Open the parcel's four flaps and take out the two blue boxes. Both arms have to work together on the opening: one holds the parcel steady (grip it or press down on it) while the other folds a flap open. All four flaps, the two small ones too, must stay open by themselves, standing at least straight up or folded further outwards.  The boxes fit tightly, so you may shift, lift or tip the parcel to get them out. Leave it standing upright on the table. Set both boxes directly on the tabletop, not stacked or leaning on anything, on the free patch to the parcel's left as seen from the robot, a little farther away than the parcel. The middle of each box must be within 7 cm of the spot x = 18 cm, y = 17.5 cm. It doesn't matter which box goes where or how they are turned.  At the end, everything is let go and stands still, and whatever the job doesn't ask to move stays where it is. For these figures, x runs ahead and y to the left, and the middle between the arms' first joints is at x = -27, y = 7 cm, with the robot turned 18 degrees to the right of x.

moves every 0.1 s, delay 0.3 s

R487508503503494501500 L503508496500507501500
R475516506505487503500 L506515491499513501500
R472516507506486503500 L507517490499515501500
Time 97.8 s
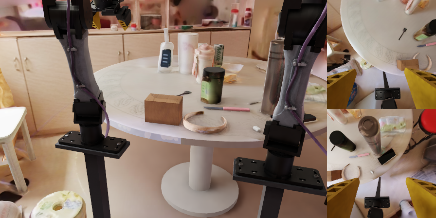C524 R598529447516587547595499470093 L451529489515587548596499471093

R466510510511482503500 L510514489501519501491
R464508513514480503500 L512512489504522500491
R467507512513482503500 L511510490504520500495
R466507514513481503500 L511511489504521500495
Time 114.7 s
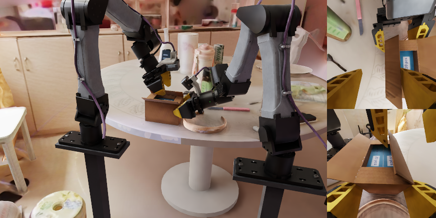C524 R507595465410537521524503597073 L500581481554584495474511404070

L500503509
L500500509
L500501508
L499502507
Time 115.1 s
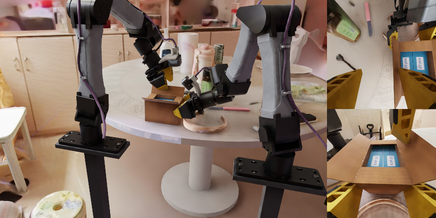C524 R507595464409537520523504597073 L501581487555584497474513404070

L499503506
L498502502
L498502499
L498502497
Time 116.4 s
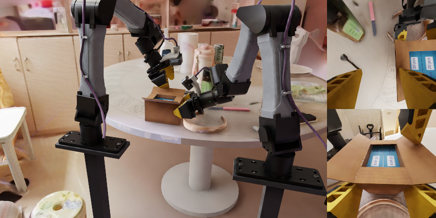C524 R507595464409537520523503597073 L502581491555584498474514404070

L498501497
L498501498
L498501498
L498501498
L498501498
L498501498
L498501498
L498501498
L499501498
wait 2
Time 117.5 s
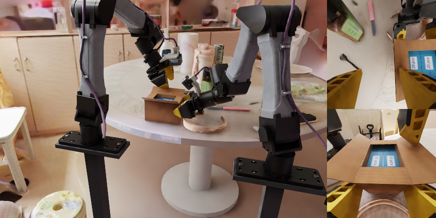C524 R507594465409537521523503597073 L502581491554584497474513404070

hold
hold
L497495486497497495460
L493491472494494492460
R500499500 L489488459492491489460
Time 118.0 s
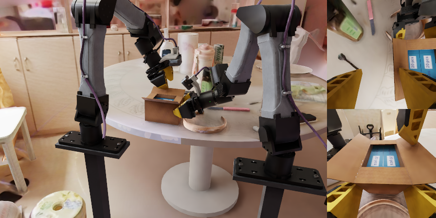C524 R507594465409537521523503597073 L502581491554584496474512404070

L492488455492489487469
L497492456492489486479
L501499457492489486500
L503501471494491489500
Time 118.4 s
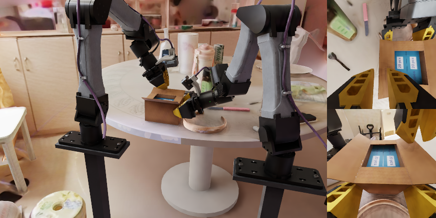C524 R507594465409537521523503597073 L499581482558581491478505403011

L506502484498494491500
L509503495501496492500
L510512496501497494500
L510517495501498495500
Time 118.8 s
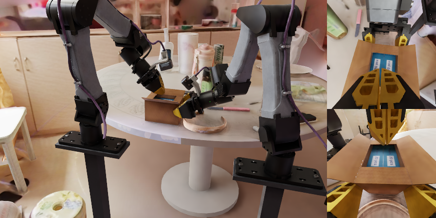C524 R507594465409537521523503597073 L496582468566574490488497401000

L512517497502499495500
L512517498502500495500
L512517498502500494500
L512517498502500494500
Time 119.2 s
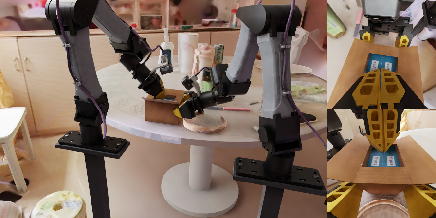C524 R507594465409537521523503597073 L498586467570571490491496401000

L517511496501499493500
L520509493500499493500
L522508490499499493500
L521508489498499492500
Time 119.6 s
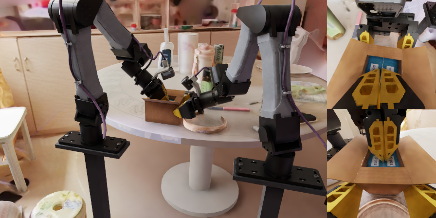C524 R507595465410538521524503597073 L500589467573568491490497401000

L518497493499498492500
L516486495501499491500
R499498500 L512480496501499491500
L511475497502499489500
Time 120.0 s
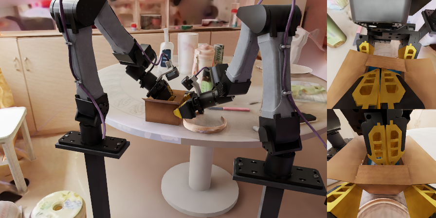C524 R507595465410538521524502597073 L507589466579561491490499401000

L506471497502499487500
L501470496501499485500
L506486493500500486500
L513502491499501487500
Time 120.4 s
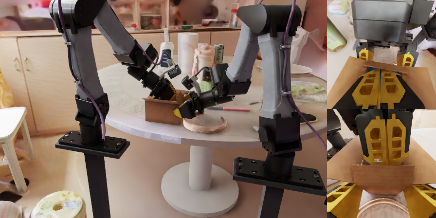C524 R507594465410538521524502597073 L509586466582557491491497400000

L515507492500501489500
L515505495501500491500
L499488504505499497500
L485477510508499504500
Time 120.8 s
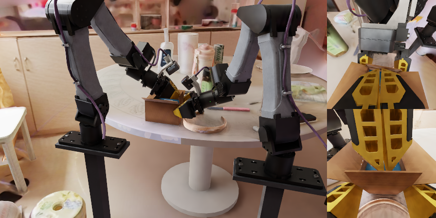C524 R507594464410537521523502597073 L511584464587548490491495401000

L475471513509500510500
L464474512506494512500
L455489503500487515500
L462505493496488514500
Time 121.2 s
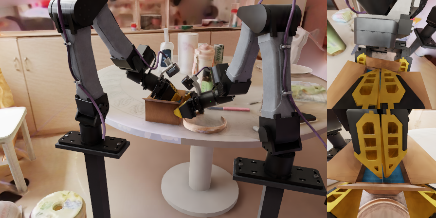C524 R507594464410537521523503597073 L510583465587548490492494401000

L463504496495485514500
L461500501496482514500
L467498504498484512500
L473497504499483513514
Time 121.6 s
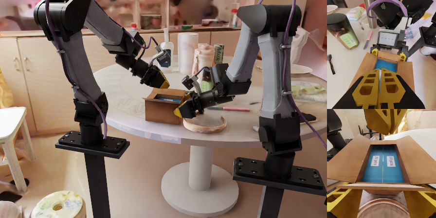C524 R507594465409537521523502597073 L500576468583555499502496400000

L479500503497481514508
L482501505497476515513
L486500507497473516506
L489500508497472516516
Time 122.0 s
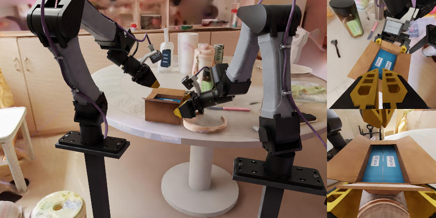C524 R507594464409537521523503597073 L491575469577564508517492402007

L489501509497470516512
L488502512498469516517
L488502513498468517511
L488500514499467516517
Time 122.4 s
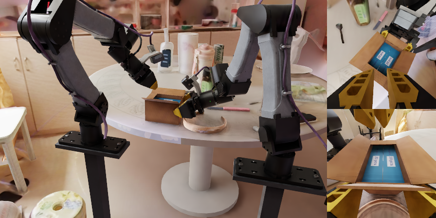C524 R507594464409537521523503597073 L489576468564575517537489408024

L488500515500467516512
L488501515500466517517
L487501514500466517511
L487500514501466517517
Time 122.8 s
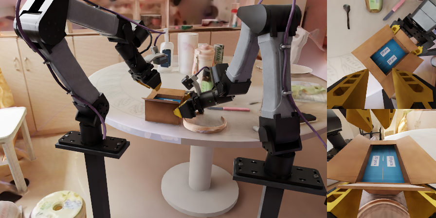C524 R507594464409537521523503597073 L488578468547585524558491419046

L486499513502467516511
L486499512503467516515
L486499511503468516510
L486502510504471515505
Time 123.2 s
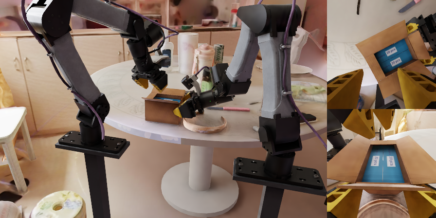C524 R507594465409537521523502597073 L488579469526593527577497437067

L486505509504473515500
L485507508505475514500
L487507507505476514500
L486509507506483510500
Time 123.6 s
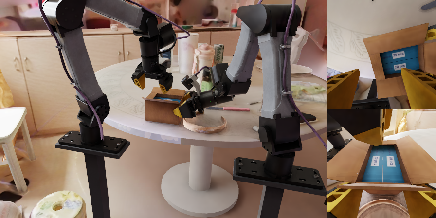C524 R507594465409537521523502597073 L487581471506596527590506458080

L485512507507489507500
L485513507507493505500
L485517507507495505500
L482510511508496503500
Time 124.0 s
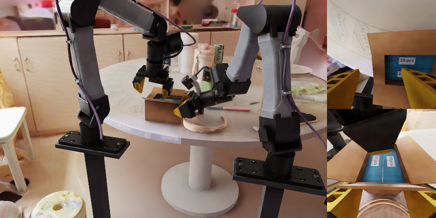C524 R507594465409537521523502597073 L486585471493597523596514474080

L477503514509497502500
L470500514508497503500
R499499498 L466498512508499504500
L472489510507500505500
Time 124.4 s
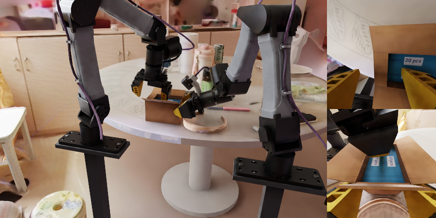C524 R507594465410538522524502597073 L485588471492597523596514477080

L479479508507501505500
L483473507507501505500
R501502499 L483468507507500505500
R502504499 L480472507507499505500
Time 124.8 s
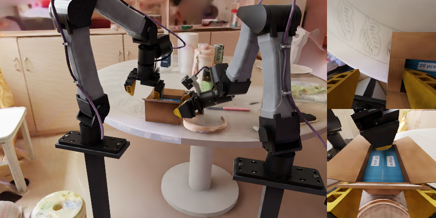C524 R507594465409537521523502597072 L478588473492597524597513479080

R502504499 L478479506506499505500
R502504499 L472488507506499505500
R502504499 L470493508506500505500
R501504499 L471496509507500504500
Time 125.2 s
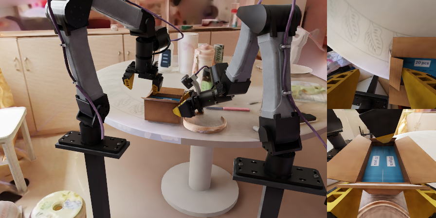C524 R506593465409536521523501597072 L477582474493597524597513478080

R501504499 L476494505506501504500
R501503499 L481493503505501504500
R501504499 L486490503505501504500
R501504499 L488488503505501503500
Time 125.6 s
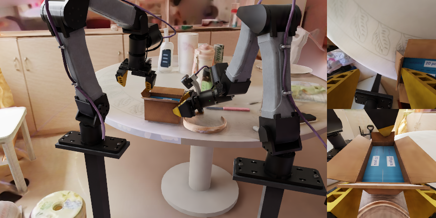C524 R506593465409536521523501597072 L470580476491596525597514480080

R501504499 L488486503505500503500
R502504499 L489485504506500503500
R502503499 L492488505506500503500
R501503499 L493492504506500503500
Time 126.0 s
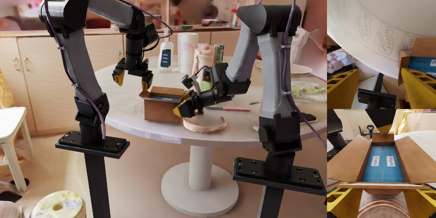C524 R506593465409536521523501597072 L467580477490596524596515478080

R501504499 L493493504506499503500
R501503499 L493493504506499503500
R501503499 L493493504506499503500
R501504499 L493493504506499503500
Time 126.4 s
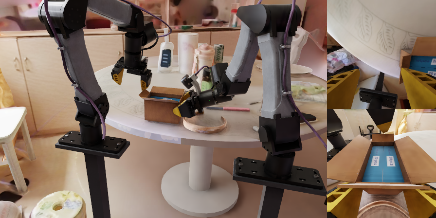C524 R506593465409536521523501597072 L467579477490596524596515478080

R501504499 L493493504506499503500
R501503499 L493493504506499503500
R501503499 L493493504506499503500
R501503499 L494495503505499503500
R501503499 L496498502503499502500
R501504499 L497500502
R501503499 L497501501
R501503499 L497501501
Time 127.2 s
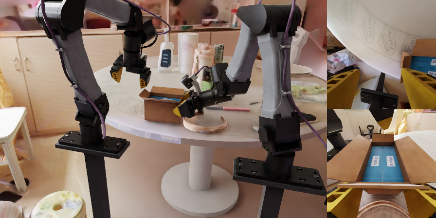C524 R506593465409536521523501597072 L466577477489595528596517479080

R501503499 L497501501
R501503499 L497501501
R501503499 L497501501
R501503499 L497501500
R501503499 L498501500
R501502500 L498501499
R501502500 L499502499
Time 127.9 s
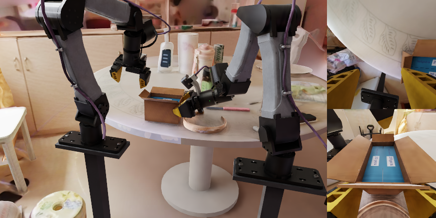C524 R506593465409536521523502597072 L465577478488595529596518479080

L499502499
L499502499
L499502499
L499502499
L499502499
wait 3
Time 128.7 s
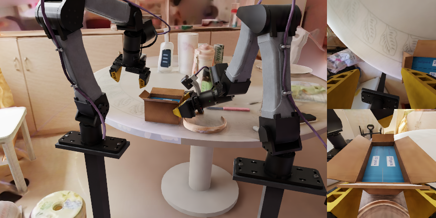C524 R506594464409537520523502597072 L465577478488595529596519479080

hold
L494487502502498496500
L488473503505496491500
L484462504506495488500
L500464491506495483500
L518471477505495479500
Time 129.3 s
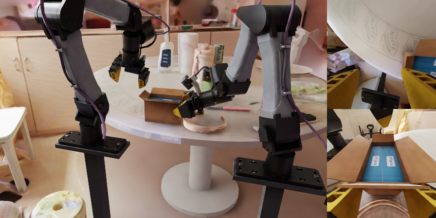C524 R506594465409537520523502597072 L463576478488595530597518482080

R496486503503500500490 L526479472504496479500
R493472506506500499490 L526484472502495480500
R490457510509500499490 L523489475500493482500
R489454511510500499490 L518495480498494486500
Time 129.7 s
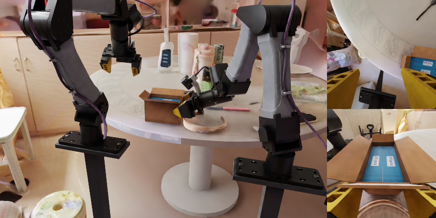C524 R506594465409537521523503597072 L460565476497592540599507492080

R493453516519500499490 L520490478501493483500
R499459518525500498490 L521485475504490480500
R503465519529500496490 L528479475506489477500
R503464520532500495490 L529477479508487476500
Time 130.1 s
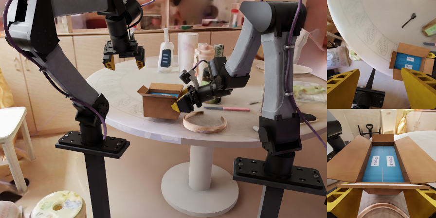C524 R505588466410538522524499597072 L465560470509588546600492497080

R503461522535499495490 L524484490507485476494
R503457523537499495490 L519489498508482475494
R502455524539499495490 L516492506510481474490
R503451527541500496490 L518490509512482473493
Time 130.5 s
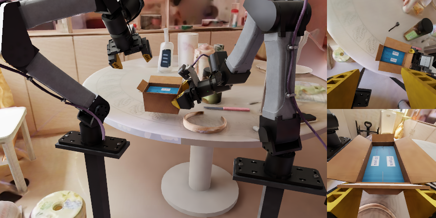C524 R505585469412538528522481596072 L474553461525581554596471500078

R503449528542500496490 L521488511513483471489
R503448529542500496490 L521486513513483470492
R504449529542500496490 L522485514513483469489
R505448530542501497490 L521484514514484469492
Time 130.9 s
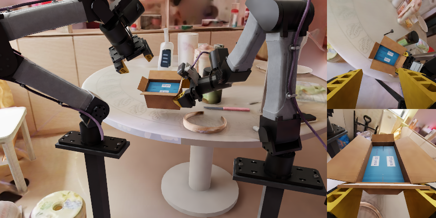C524 R506582472414537535518458589072 L476554459532570563587451510066

R505446531543501497490 L521483514514484468489
R505445531543501497490 L521482514514484468492
R505446530543501496490 L521482514514484468489
R506448529542501496490 L521483513514484468493
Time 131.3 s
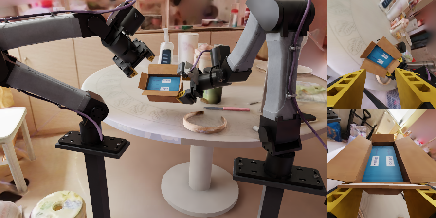C524 R507578476415532542513435575072 L481555461538555575572432514051

R506450527541501496490 L519483512514484468489
R505453526541501496490 L518482512514484467492
R505455525540501496490 L518483516514485469493
R505456524540501496490 L519485520514485470500
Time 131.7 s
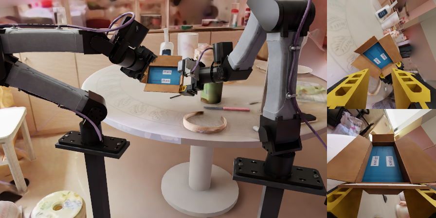C524 R508571481415523548508416553072 L485556464538537585552416513037

R506455523540501496490 L522485524513488471500
R506453523541501496490 L524485527513490471500
R506453521541500496490 L522483530513491470500
R506453520540500496490 L521480530514491469500
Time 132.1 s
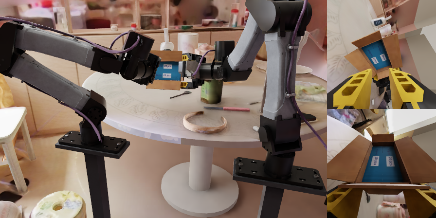C524 R509566486416514552502404528072 L490558468531519593532406509029

R504456514538500496490 L520470532512495473500
R503459508536500497490 L518460535510499477500
R502459504536500496490 L517450532509502480500
R502458503538500496490 L522451527508506485500
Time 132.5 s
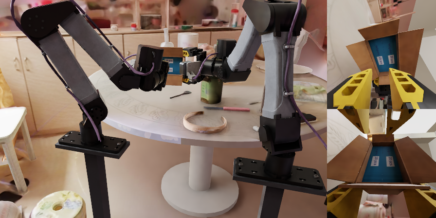C524 R510560492416504554496400501072 L496564478521509597518402505029

R503457502540501496490 L521465512505508492500
R500462497540500495490 L518472503504507496500
R497468492538499494490 L515476498503506497500
R496468490538498494490 L512475496503505497500
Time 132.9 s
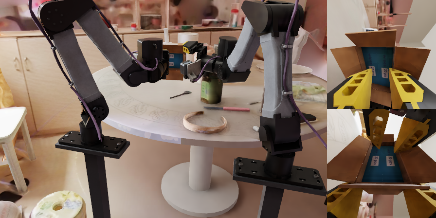C524 R512553494416491554491405471072 L496553488516499599501400499029

R496473490530497495490 L511481494503505497500
R496479490521497497490 L510489493503505497500
R496484491514497498490 L510495491503505498500
R496487493510497499490 L509500489503504498500
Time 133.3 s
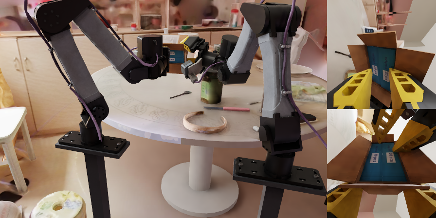C524 R512548494416483552486415450072 L496552487517500599502400499029

R497487494509498500490 L507502488503503498500
R498487497508499500490 L505503488503502499500
R499487498507500501490 L504504488502502499500
R499487499507501501490 L504505488
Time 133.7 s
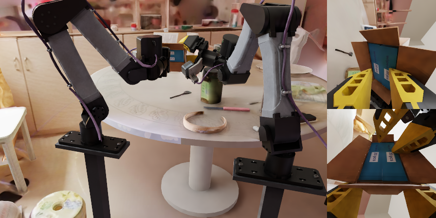C524 R511547492414481548486420442072 L497552485519499598501400499029

R500486500507501501490 L503506488
R500486500507502502490 L503506488
R501492502498502503490 L504502491502502499500
R502497503490503505490 L505496494502502498500
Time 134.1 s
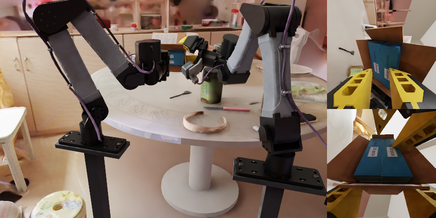C524 R511547492413481546486420441072 L496555481520499598501400498029

R502502505482503507490 L505496493502502498500
R502505506475503508490 L504498490502502498500
R502506505472503508490 L503499487502502498521
R502504503472504509490 L501499486502502499521
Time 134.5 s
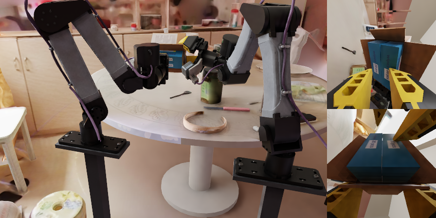C524 R511548492413483546487418444072 L496557479519498598501400498029

R502499501474504509490 L503497489502501499533
R502494500477505509490 L504495493502501500523
R503489500483504507490 L505493496502501499512
R503489500485504507490 L507494500501502499522
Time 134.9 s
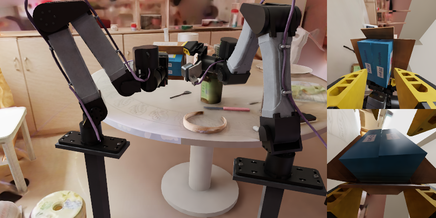C524 R511555493414492550490405469072 L495558476520498598500400498054

R502489500485504507490 L510494502501503498521
R502489500486504507490 L511493503501504498511
R502485500492504505490 L511494501501504498500
R501481500497503504490 L509496501501504499500
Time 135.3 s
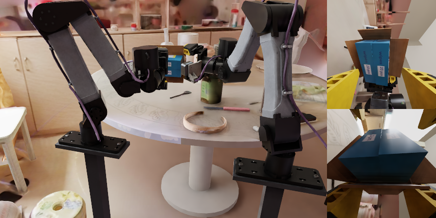C524 R511558493414499552494401489072 L495557475519497598500400497087

R501479499501503504490 L509496500501504499500
R501477499503503504490 L509496500501504499500
R501475500504503503490 L509496500501504499500
R501476499504503503490 L509496500501504499500
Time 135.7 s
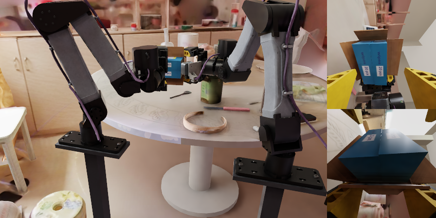C524 R511561493415504553496400501072 L495557475518497598500400497093

R501476499504503503490 L509496500501504499500
R501476499504503503490 L509496500501503499500
R501475499504503503490 L508496500501503499500
R501476499504503503490 L507496500
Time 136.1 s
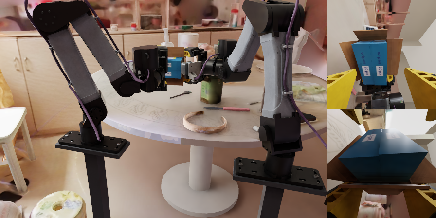C524 R511561493415504553496400502072 L495557475518497598500400497093

R501478499504502503490 L506495500
R500484500503502502490 L506495501
R500486500502502502490 L505496501
R500486500502502502490 L505495501
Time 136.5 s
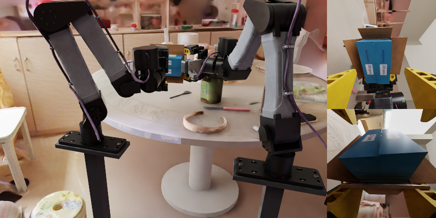C524 R511559493415503553497400500072 L496557475520497598500400497093

R500486500502502502490 L505495500
R501486500502502502490 L505496500
R501486500502502502490 L505496500
R500486500502501502490 L505496500
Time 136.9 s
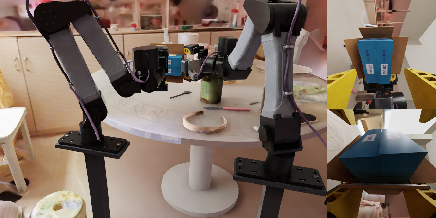C524 R511559493416502553497400500072 L496557475520497598500400497093

R500486500502501502490 L505496500
R500486500503501502490 L505496500
R500486500503501502490 L505496500
R500486500503501502490 L505496500
R501486500503501502490 L504496500
R501486500503502502490 L504497500
R500486500503501502490 L504497500
R500486500503501502490 L504497500
R500486500503501502490 L504497500
R500493500502501501490 L503503500500500500500
R500500500500500500490 L503508500499500500500
L503511500498499500500
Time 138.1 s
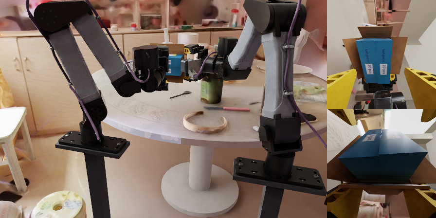C524 R511559493416503554498400501072 L496557475520497598499400497093

L502510500
L503504507499499496500
L505499513500500495500
L506494517500500494500
